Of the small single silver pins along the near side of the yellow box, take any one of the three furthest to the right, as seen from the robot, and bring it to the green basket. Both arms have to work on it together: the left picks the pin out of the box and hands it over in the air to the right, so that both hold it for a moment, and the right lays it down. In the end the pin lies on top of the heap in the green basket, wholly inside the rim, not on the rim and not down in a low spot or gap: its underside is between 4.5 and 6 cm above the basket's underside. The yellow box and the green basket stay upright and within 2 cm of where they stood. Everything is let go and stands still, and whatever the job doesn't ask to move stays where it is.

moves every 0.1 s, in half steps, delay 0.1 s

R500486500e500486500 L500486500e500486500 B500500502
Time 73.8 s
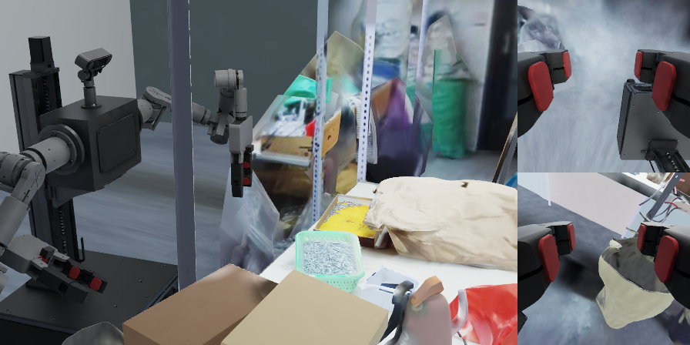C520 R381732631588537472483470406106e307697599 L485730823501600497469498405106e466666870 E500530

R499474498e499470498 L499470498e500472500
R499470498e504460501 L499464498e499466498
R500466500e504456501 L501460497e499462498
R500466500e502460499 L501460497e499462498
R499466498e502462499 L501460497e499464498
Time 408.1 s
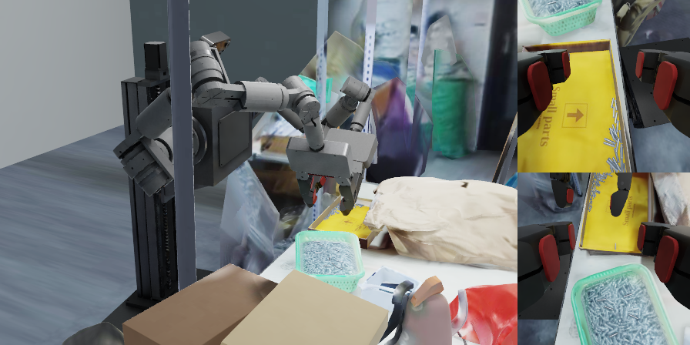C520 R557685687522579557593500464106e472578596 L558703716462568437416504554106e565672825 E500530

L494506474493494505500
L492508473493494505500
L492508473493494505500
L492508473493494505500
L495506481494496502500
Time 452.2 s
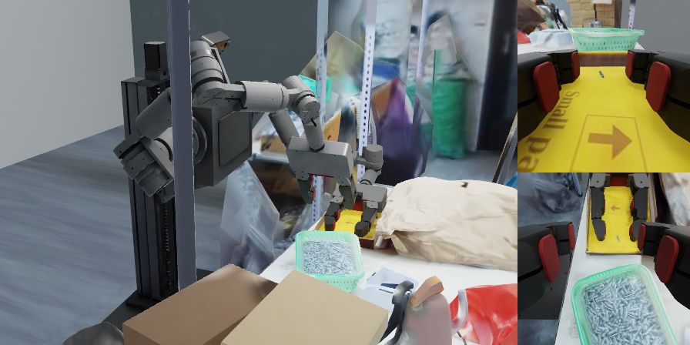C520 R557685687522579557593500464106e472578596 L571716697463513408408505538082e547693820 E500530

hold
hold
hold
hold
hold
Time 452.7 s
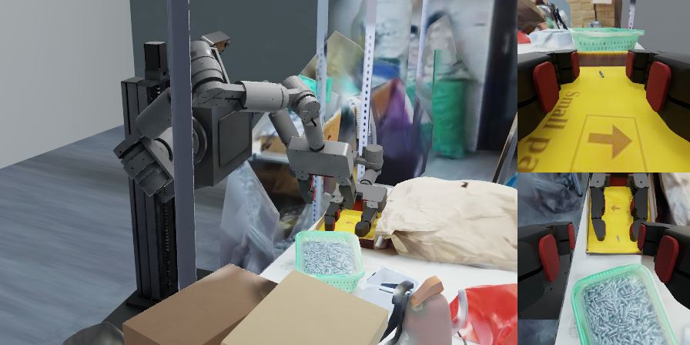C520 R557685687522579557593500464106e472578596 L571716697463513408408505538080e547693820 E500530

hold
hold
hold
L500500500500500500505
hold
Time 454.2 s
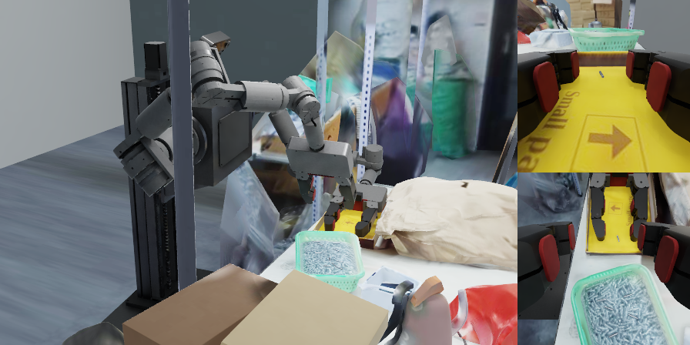C520 R557685687522579557593500464106e472578596 L571716697463513408408505538082e547693820 E500530

hold
hold
hold
L500500500500500500506
hold
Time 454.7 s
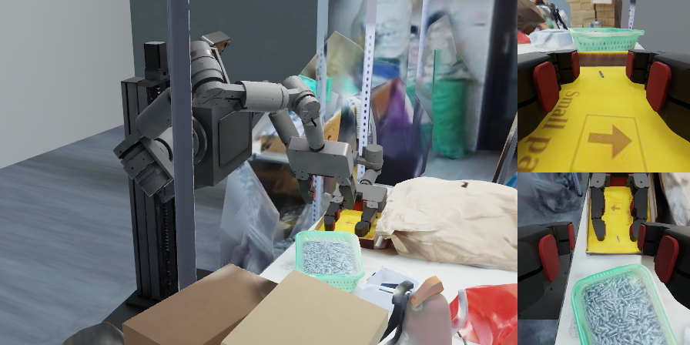C520 R557685687522579557593500464106e472578596 L571716697463513408408505538081e547693820 E500530

hold
hold
hold
L500500500500500500505
hold
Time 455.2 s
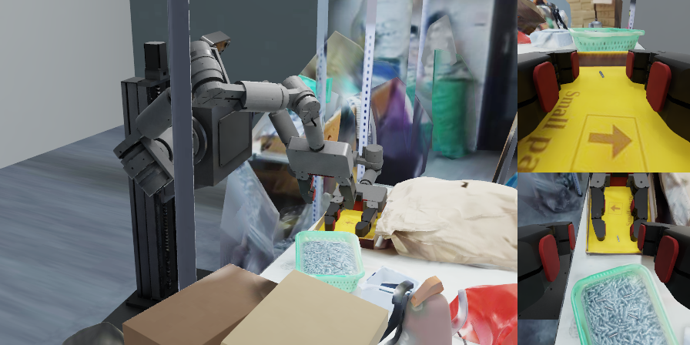C520 R557685687522579557593500464106e472578596 L571716697463513408407505538080e547693820 E500530

hold
hold
hold
L500500500500500500505
L500498500
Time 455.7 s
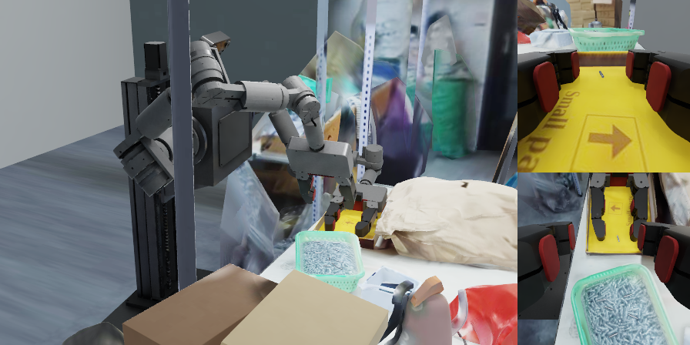C520 R557685687522579557593500464106e472578596 L571716697463513408408505538082e547693820 E500530

L500496500501498497500
L500498500501498497496
L501500502500500500491
L502498499500500500495
hold
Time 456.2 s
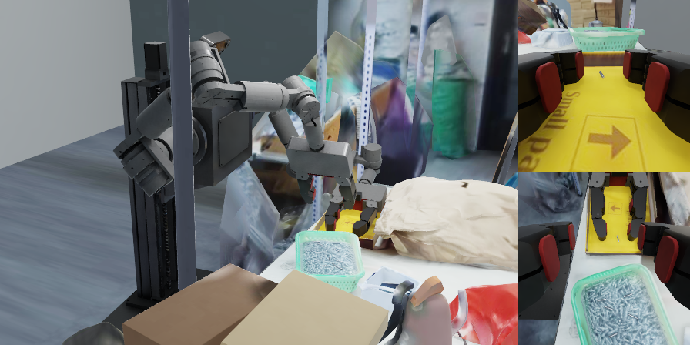C520 R557685687522579557593500464106e472578596 L571716697464514408407505537072e546694821 E500530

L500500500500500500486
L500500500500500500493
L502500499500500500511
L502500499500500500488
L500498500500500500510
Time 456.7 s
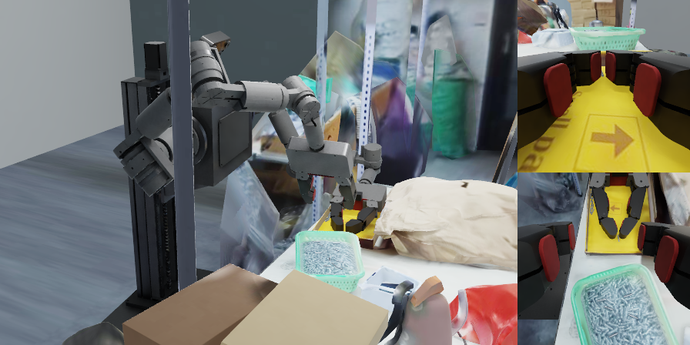C520 R557685687522579557593500464106e472578596 L571716697464514408407506537034e546694821 E500530

L500500500500500500487
L502500499500500500507
L502500499500500500489
L502500499500500500496
L500500500500500500513
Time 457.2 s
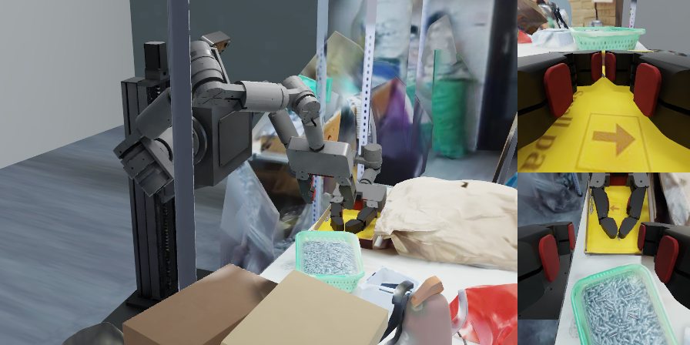C520 R557685687522579557593500464106e472578596 L571717697464514408407505537028e547694821 E500530

hold
hold
L500500500500500500509
hold
hold
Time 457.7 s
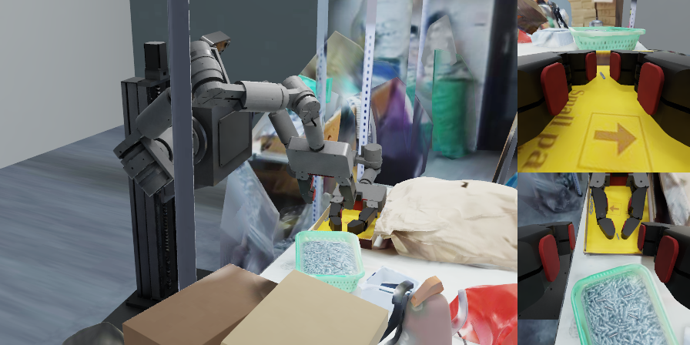C520 R557685687522579557593500464106e472578596 L571717697464514408407505537021e547694821 E500530

hold
L500500500500500500510
L500500500500500500509
hold
hold
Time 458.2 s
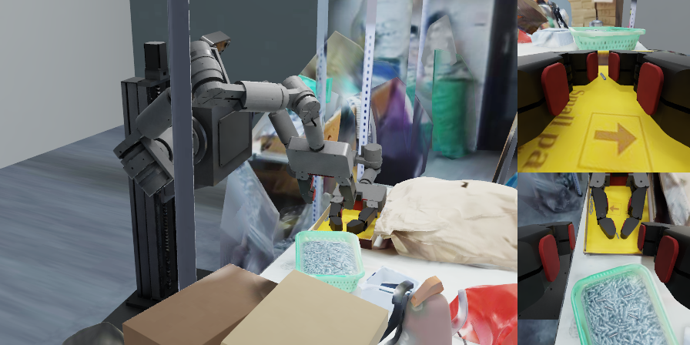C520 R557685687522579557593500464106e472578596 L571717697464514408407505537011e547694821 E500530

L502500499500500500510
L500500500500500500510
hold
hold
L500500500500500500507
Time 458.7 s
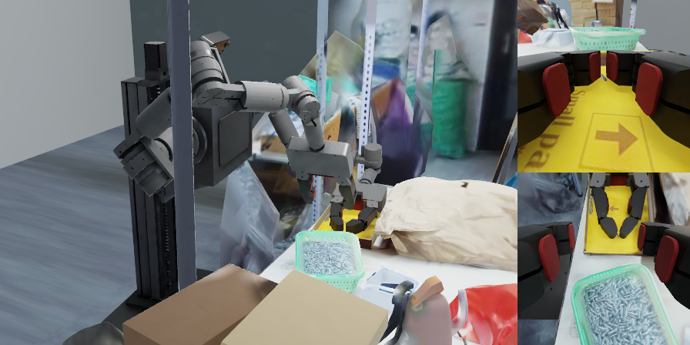C520 R557685687522579557593500464106e472578596 L571716697464514408407505537008e547694821 E500530

L500500500500500500517
hold
hold
L500500500500500500509
L500500500500500500515
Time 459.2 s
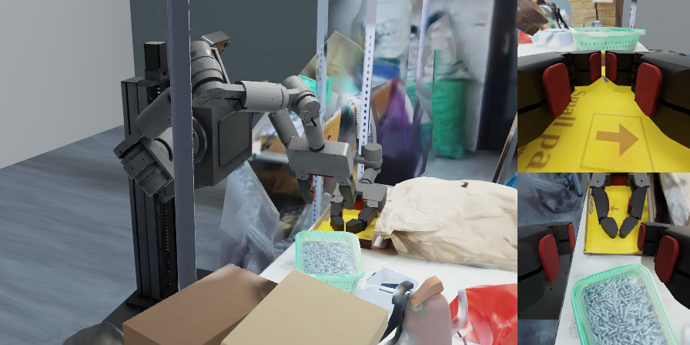C520 R557685687522579557593500464106e472578596 L572716697464514408407506537027e547694821 E500530

hold
hold
L500498500500500500509
L500500500500500500509
hold
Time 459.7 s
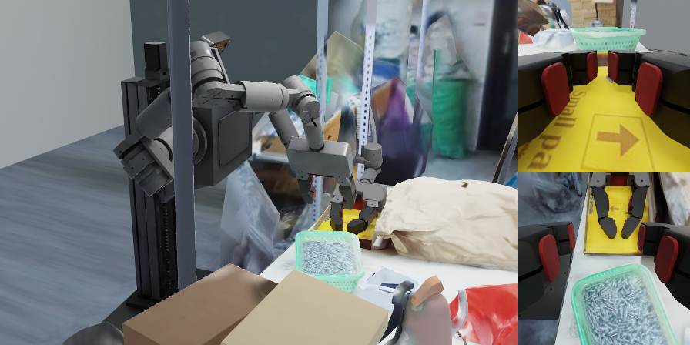C520 R557685687522579557593500464106e472578596 L572716697464514408407506537016e547693821 E500530

L500500500500500500505
L500500500500500500515
hold
hold
L500498500498500501509
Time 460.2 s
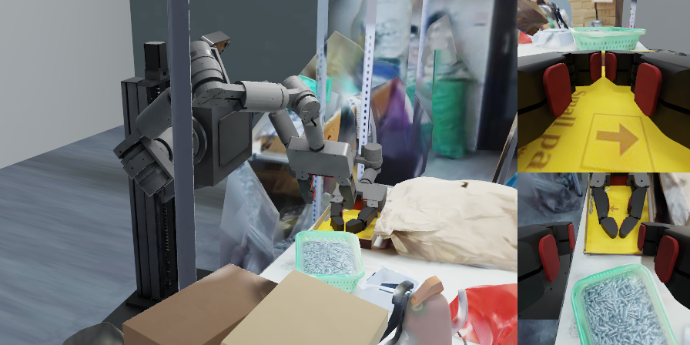C520 R557685687522579557593500464106e472578596 L572716697464514408407506537012e547693821 E500530

L500500500500500500513
hold
hold
L500500500498500501510
L500500500500500500508
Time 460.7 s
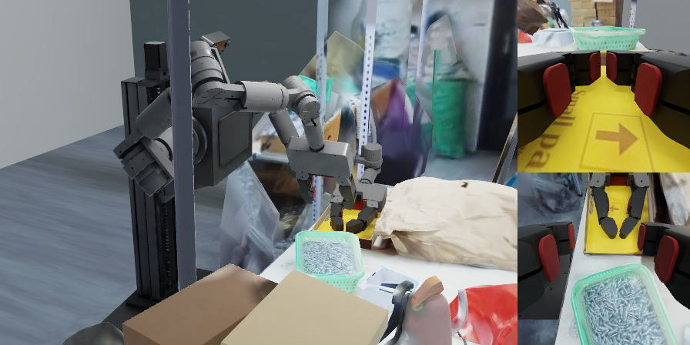C520 R557685687522579557593500464106e472578596 L572717697464514408407506537026e547693821 E500530

hold
hold
L502500499500500500517
hold
hold
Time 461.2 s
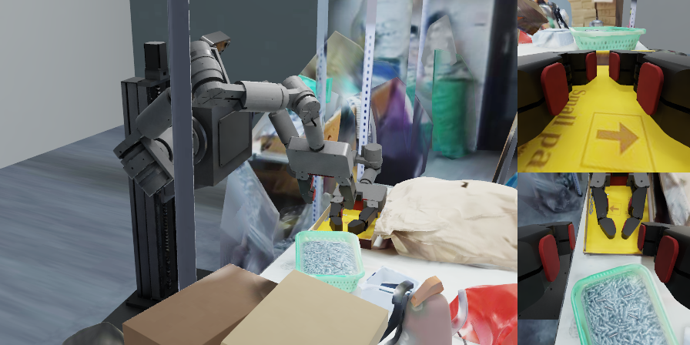C520 R557685687522579557593500464106e472578596 L572717697464514408407506537017e547693821 E500530

L500500500500500500506
L498500501500500500516
hold
hold
L502500499500500500510
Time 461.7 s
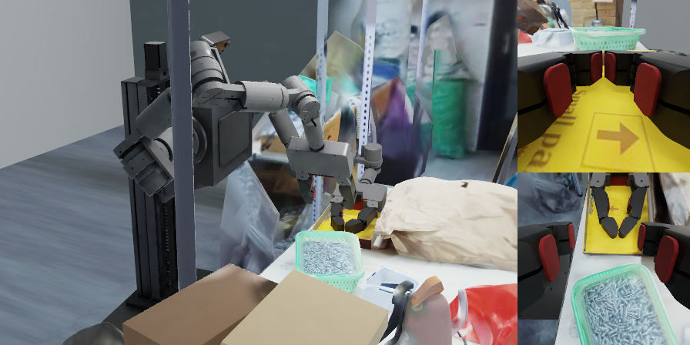C520 R557685687522579557593500464106e472578596 L572716697464514408407506537016e547693821 E500530

L500500500500500500509
hold
hold
L500500500500500500511
L500500500500500500510
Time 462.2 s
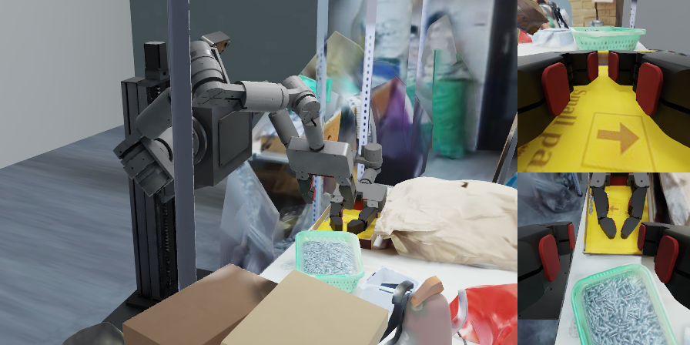C520 R557685687522579557593500464106e472578596 L572716697464514408407505537026e547693821 E500530

hold
hold
L500500500500500500512
L500500500500500500507
hold
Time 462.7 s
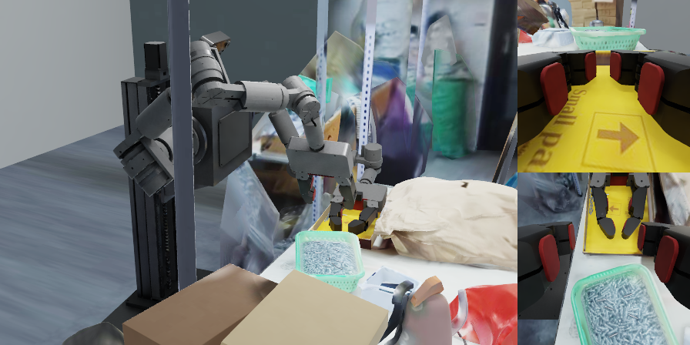C520 R557685687522579557593500464106e472578596 L572716698464514408407505537015e547693821 E500530

L500500500500500500506
L500500500500500500517
hold
hold
hold
